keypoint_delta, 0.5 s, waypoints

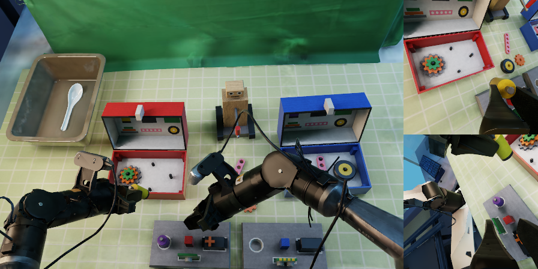R -70 673 193, -73 67 -14, 40 59 70, 38. L -208 684 251, 49 76 42, 85 -33 -41, 23. Camera 851, -7 87 49, 100 8 0

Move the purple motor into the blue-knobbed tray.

R420548475572577505544523547 L456530452428548478474519471
